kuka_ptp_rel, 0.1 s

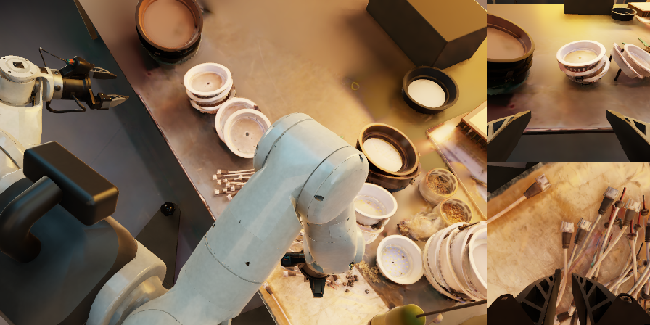R joints 34 -86 -107 -115 40 -16 -5, 293 -294 50, -2 3 -100, 80 60 0, 11. L joints 101 -73 -139 -113 18 37 -83, 359 394 168, 75 -33 -57, -40 -92 1, 80. Camera 30 -289 1019, 37 28 -89, 60 -80 0

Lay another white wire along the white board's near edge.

R: PTP_REL {A1 -1.47, A2 0.18, A3 0.26, A4 0.80, A5 0.15, A6 0.51, A7 -0.44}
